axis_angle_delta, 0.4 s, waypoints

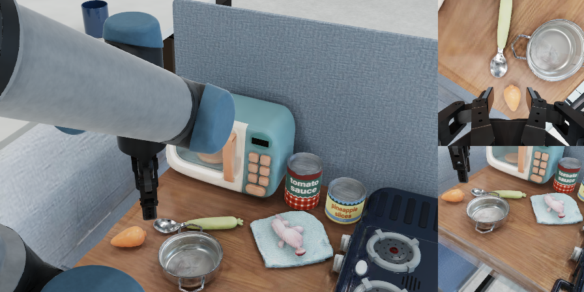R 294 134 87, -1 0 -100, -80 -61 0, 45. Camera -264 -266 647, 75 36 -56, 44 -90 0

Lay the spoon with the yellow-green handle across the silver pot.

position: 7.6 -8.4 -0.8; rotation: 0.02 -0.01 -1.00 8.5; gripper: 4.5
